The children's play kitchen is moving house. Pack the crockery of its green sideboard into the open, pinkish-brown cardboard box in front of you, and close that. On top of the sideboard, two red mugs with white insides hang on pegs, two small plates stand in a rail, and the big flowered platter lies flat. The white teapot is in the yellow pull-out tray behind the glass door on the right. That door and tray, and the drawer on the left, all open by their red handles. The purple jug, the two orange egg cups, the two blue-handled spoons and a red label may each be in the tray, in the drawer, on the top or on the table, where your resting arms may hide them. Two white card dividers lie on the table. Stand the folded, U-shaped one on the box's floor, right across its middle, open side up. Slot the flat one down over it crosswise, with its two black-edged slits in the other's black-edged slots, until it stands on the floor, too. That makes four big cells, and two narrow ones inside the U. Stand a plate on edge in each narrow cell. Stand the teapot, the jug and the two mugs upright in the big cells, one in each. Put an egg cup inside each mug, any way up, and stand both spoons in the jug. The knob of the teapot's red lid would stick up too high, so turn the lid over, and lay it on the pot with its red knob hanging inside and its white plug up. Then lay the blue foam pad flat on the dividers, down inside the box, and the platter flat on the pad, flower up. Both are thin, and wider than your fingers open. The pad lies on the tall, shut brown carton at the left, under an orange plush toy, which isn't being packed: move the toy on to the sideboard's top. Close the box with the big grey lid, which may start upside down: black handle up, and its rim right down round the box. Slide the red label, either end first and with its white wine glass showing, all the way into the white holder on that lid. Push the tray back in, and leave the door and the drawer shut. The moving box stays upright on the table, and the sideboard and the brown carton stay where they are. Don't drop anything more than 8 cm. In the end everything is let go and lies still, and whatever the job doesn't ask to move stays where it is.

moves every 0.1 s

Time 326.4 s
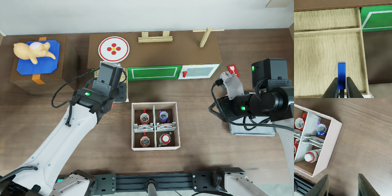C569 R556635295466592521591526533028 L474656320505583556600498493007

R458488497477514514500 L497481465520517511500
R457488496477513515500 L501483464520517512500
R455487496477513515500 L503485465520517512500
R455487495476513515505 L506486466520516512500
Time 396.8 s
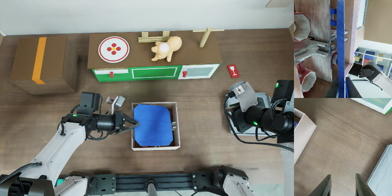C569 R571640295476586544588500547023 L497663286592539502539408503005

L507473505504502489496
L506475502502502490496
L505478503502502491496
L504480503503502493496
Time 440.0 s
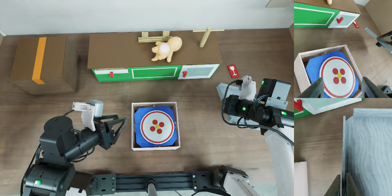C569 R575655308478584549595530490003 L486634286571541557568440458042

R467469508492503510498 L514506504496493484500
R477476507496503507498 L508506503495494488500
R477477507496503508498 L507507505495494489500
R472476505493503509498 L508505508498494488500
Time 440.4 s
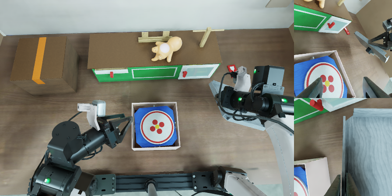C569 R566648310472586541592537485003 L490634287575531559560431460043

R465472507492502510498 L510506508498495486500
R472476507495502509498 L506508506497495489500
R471476505495502510498 L505505507497495493500
R466476503493501511498 L506500509498496496500
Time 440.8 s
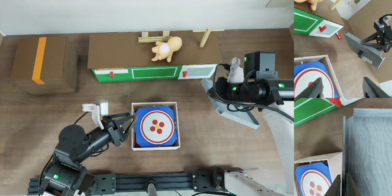C569 R557642312465588534588543480003 L494634288577522559552425460043

R459472505492501512498 L508498512500496498500
R468477504494501511498 L505500511499496499500
R468478504493502511498 L501499508500496499500
R464477502492501512498 L498497506501496499500
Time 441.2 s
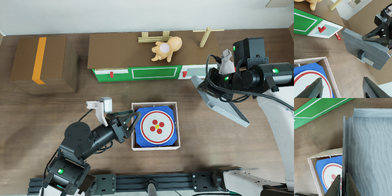C569 R547636314458587526584549474003 L496634290577523560552424462043

R457473504491500513498 L498496505502497499500
R467478501493501511498 L499496504502497499500
R467479501493501512498 L499497504501497499500
R464478500491501512498 L499499503
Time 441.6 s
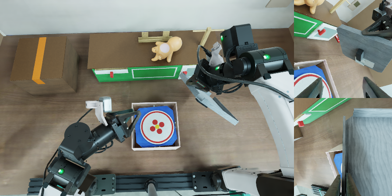C569 R536630315450584519579554469003 L496633291576522561552424462043

R463478501491500512498 L499500502
R461478501490500514498
R459477500488501515498
R457477500487501515498
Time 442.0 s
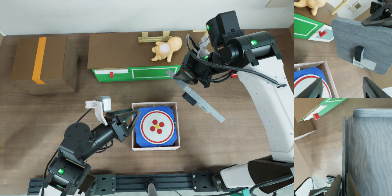C569 R525625318441580511572558463003 L496633291575521562553424463043

R457479499487500516498
R457480498485500517498
R456481497484500518498
R468484496487500514498
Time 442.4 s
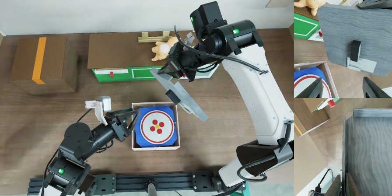C569 R512622319431572502564562454003 L496633291575521562552424463043

R470487495486500515498
R471487497487500516498
R471489497487500516498
R473492495486499516498
